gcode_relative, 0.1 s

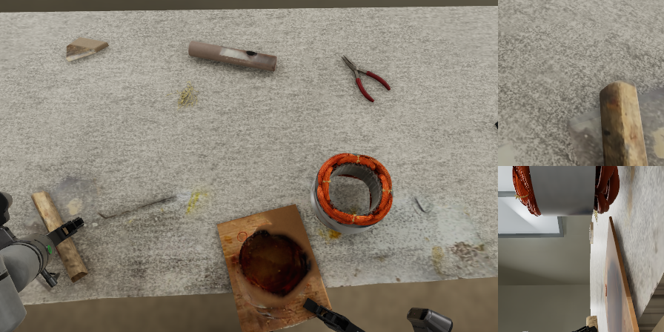R 191 -113 6, 49 87 0, 0 0 -100, 3. L 294 363 21, 34 25 -91, 59 -81 0, 66. Camera 173 -8 758, 35 2 -94, 5 -100 0

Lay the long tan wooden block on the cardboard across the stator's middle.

T1 G91 G1 X1.1 Y0.7 Z2.2 A0.0 B0.0 C0.0 S0.0
T2 G91 G1 X0.0 Y0.0 Z0.0 A0.0 B0.0 C0.0 S24.0
